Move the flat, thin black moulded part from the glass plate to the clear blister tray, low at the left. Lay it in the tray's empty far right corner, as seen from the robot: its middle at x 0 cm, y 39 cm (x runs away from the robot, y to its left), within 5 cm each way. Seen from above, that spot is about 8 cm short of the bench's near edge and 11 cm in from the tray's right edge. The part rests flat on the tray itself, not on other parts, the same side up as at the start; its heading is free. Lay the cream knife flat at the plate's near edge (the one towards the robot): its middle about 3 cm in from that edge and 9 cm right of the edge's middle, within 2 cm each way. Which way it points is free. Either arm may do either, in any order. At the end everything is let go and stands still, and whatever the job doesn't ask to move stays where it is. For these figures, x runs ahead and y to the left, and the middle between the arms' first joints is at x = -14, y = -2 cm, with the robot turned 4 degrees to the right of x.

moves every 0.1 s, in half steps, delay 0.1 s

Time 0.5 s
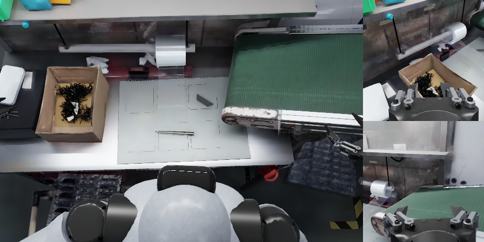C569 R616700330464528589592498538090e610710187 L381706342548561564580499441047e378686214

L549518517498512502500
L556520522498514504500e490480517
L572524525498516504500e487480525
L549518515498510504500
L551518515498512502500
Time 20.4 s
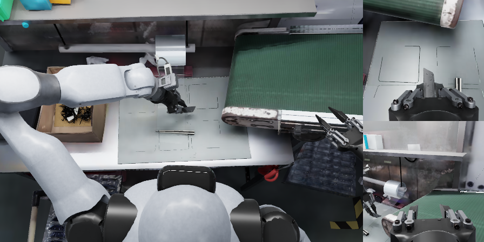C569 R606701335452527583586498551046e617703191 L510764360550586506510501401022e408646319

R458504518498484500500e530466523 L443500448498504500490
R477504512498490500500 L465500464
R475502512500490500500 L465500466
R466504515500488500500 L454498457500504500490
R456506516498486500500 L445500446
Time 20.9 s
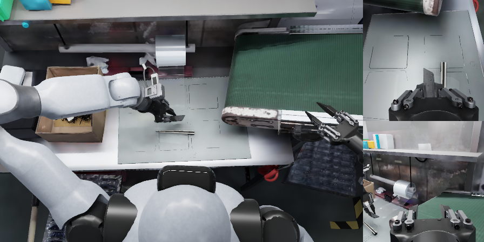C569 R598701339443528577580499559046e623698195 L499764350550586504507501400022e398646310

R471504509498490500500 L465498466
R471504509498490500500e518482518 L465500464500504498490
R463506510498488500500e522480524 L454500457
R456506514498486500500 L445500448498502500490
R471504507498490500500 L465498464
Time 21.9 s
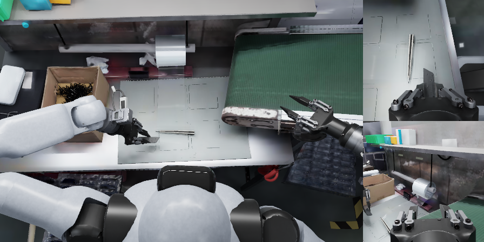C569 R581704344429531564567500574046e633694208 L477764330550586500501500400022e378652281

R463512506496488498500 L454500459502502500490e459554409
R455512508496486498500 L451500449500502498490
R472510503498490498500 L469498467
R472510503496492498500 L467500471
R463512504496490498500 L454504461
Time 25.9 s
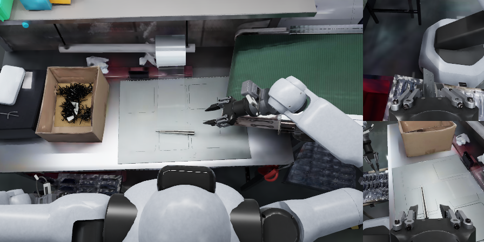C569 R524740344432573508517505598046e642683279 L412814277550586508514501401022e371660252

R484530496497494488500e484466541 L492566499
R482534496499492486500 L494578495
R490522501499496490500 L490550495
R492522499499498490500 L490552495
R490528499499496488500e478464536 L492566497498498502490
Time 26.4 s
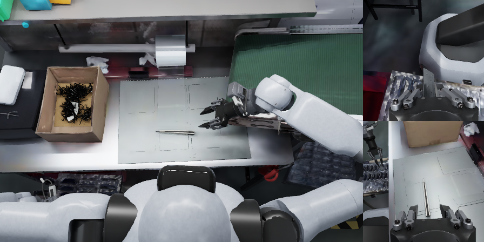C569 R521746343439579505514504599046e639678288 L411828278551586509516501401022e368673256

R484534496499494486500e474454544 L496578498
R492522499501496490500 L492550495
R494522499499498490500 L490552499
R494528501499498488500 L490566503
R490532499499494486500e466456541 L493578505500498500490
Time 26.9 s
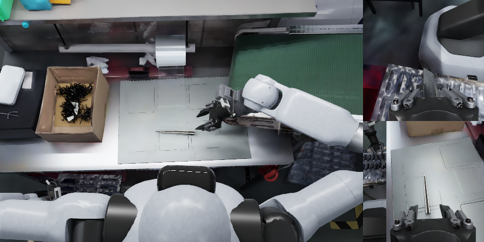C569 R518753343447585503511503599046e634672296 L411842278550586509516500401022e367687260

R496522500501496490500e473456525 L490550501
R496522502501498490500 L490550501
R496528502501498488500 L491564509
R492530499501496486500e458460536 L495572512e513572493
R496522500501498490500e463452524 L489550505e509550487
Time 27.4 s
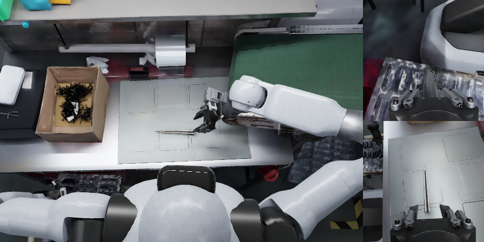C569 R516759343456590502508502600046e626664304 L410857280551586509517500401022e369701264

R500516502501498492500 L489540509
R500516502501498492500 L491538509
R498516502501498492500e466462519 L497536512
R498514500e462454514 L493530511
R502510504501500494500 L495524512
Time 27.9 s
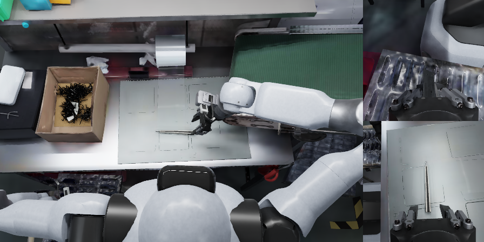C569 R515763343462592502506501600046e618656309 L409867282550586509517500401022e371712263

R502508502 L495520508
R500506502500498496500 L497516508
R500506502e465454505 L497514508
R500508500e457444504 L499512508
R508506505502500496500 L497512506
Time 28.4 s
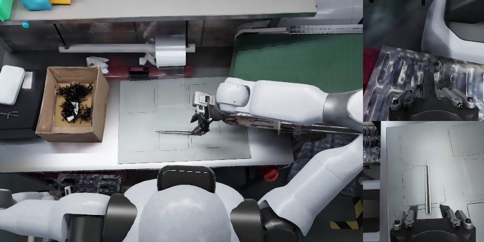C569 R514765343464593501505501600046e612649311 L409871283550586509517500401022e373716263

R504506502 L499512506
R500504500500500498500e466466503 L497510506
Re468466501 L499506506e503508490
R506500505 L498504504e501504490
hold
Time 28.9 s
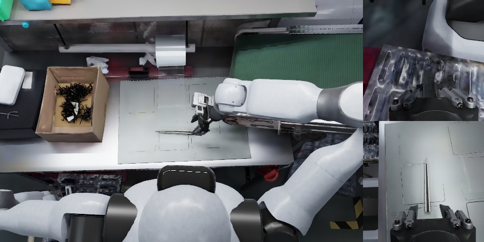C569 R515766343466594502505500600046e606641311 L408873285550586509517500401022e373718263

L498502496
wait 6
L500506500
L500510500
Re472470497 L500512500
Re464462496 L500510500
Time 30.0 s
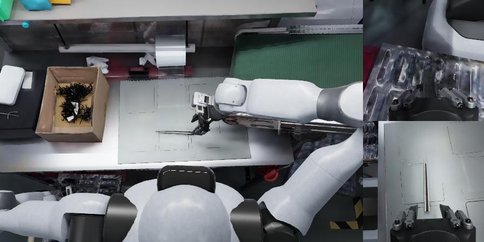C569 R515766343465594502505500600046e605641311 L408874284550586509517500402022e374719262

R506500503 L500510500
L500506500
L500506500
Re468470497 L498508500
Re464468496 L500510500
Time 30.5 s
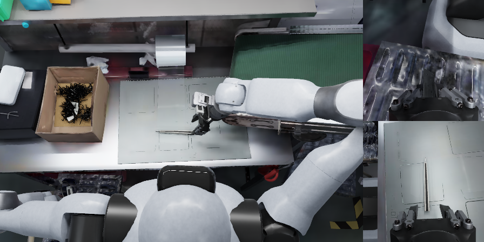C569 R515766343465594502505500600046e602637311 L408876284550586509517500402022e375721262

R504500502 L500510500
L500510500
L500510500
L500500500
R500500500 L500500500
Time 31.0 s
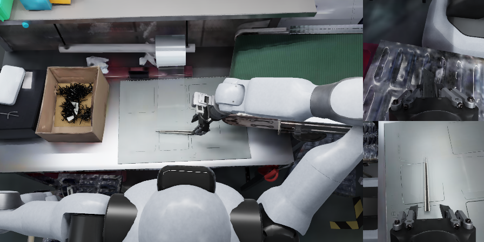C569 R515766343466594502505500600046e598634311 L408878284550586509517500401022e376723263

L500498500
hold
R482512498 L500498500500500500521
R466522499 L500498500500500500521
R450534495500498500500 L500498500500500500518
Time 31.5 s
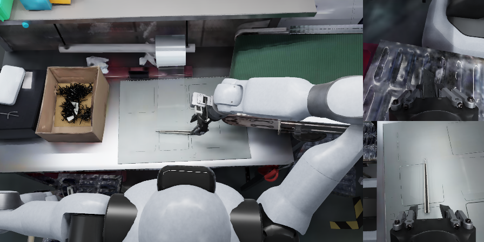C569 R513767343466594502505500600046e596634312 L409878284550586509517500401030e375723263

R444540498500496498500 L500500502500500500506
R452542497 L498492502
R466538501 L498486502
R480530500 L496472502
R486520499 L498464502
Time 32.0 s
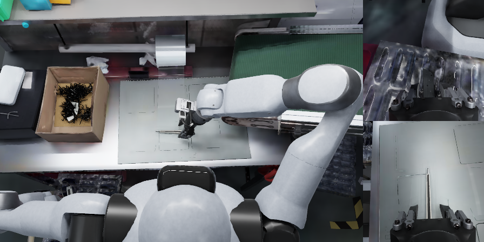C569 R503777343467594502504499600046e586640322 L408876284550586509517500401042e374721262

R494510501500500502485 L494452499
R496502502500500502485 L492446497
R500500502500500500460 L488444495
R500500502500500500465 L489446493
R500500500500500500477 L496466496e491470487
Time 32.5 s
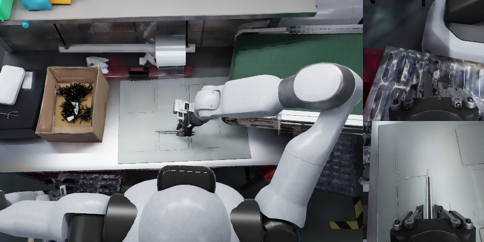C569 R501778343466594501503500600018e585641323 L405864283550586509517500401042e370710262

R500488500500500500487 L494466495e491470487
R500476500500500500487 L493456493
R506460497500502500487 L485454492
R511452491 L492462495
R509468495 L500478498
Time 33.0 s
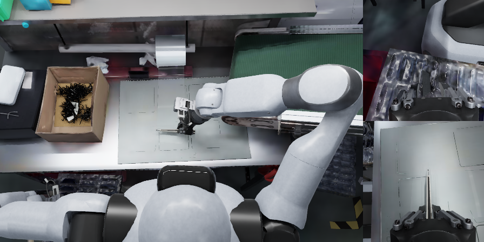C569 R502773342466594501504500600013e587639321 L402855282550586509517500401042e368700260

R502488498 L502492498
L504498498
hold
hold
hold
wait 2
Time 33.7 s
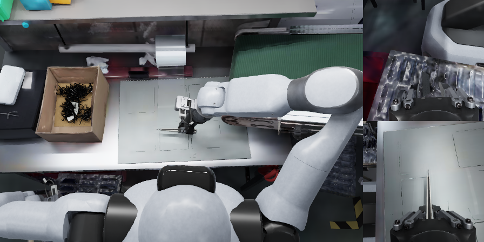C569 R503771342466594502504500600013e589636318 L402853282550586509517500401042e368698260

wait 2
R519500488
R541500474500504500490
R556502463500508500490
R560502458500508500490
R552502463500506500490e534482461
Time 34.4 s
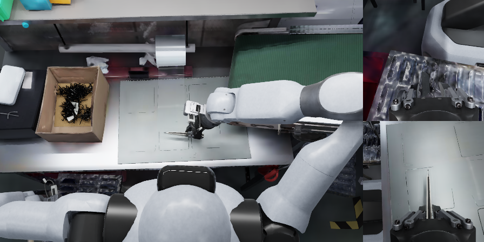C569 R511770337467594503508500600013e595635313 L402853282550586509517500401042e368698260

R552502463500506500490e532482459
R560500462500508500490
R556502463498508502490
R550516467
R552530467500504500490
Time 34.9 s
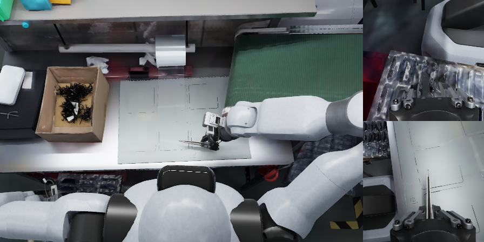C569 R525771329466594505514500599013e606633304 L402853282550586509517500401042e368698260

R535524475
R518522482
R515526489
R511524489
R505514494
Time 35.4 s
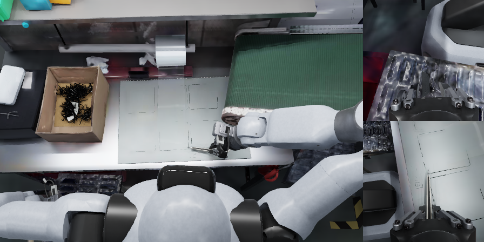C569 R532777324467594506515499599013e611636302 L402853282550586509517500401042e368698260

R500506500500500500529
R500504500500500500529
R500502502500500500524
R500502502500500500508
hold
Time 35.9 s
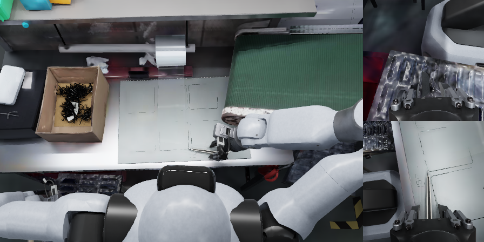C569 R532778323467594505515500599040e611636302 L402853282550586509517500401042e368698260

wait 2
R502488500
R504474500
R509448495
R513430491
R515422487
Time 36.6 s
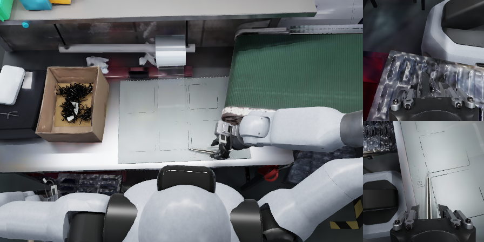C569 R533771323467594505515500599041e612633296 L402853282550586509517500401042e368698260

R520422484
R511454489
R504486498
hold
hold
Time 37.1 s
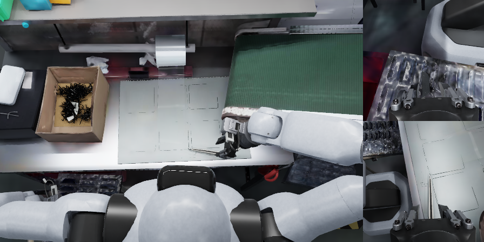C569 R536760321467594505515500599041e616627281 L402853282550586509517500401042e368698260

hold
hold
hold
hold
hold
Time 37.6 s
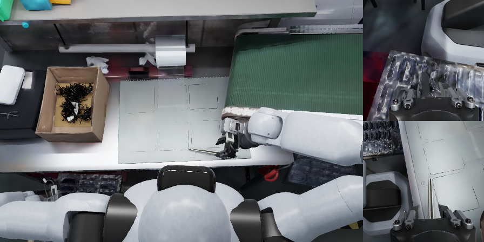C569 R536760321467594505515500599041e616627281 L402853282550586509517500401042e368698260

hold
hold
hold
hold
hold
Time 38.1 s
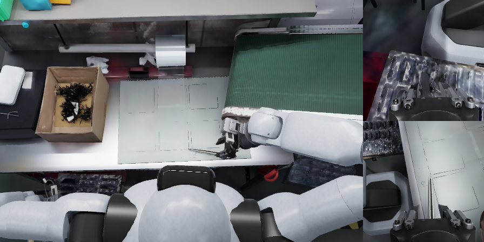C569 R536760321467594505515500599041e616627281 L402853282550586509517500401042e368698260

done
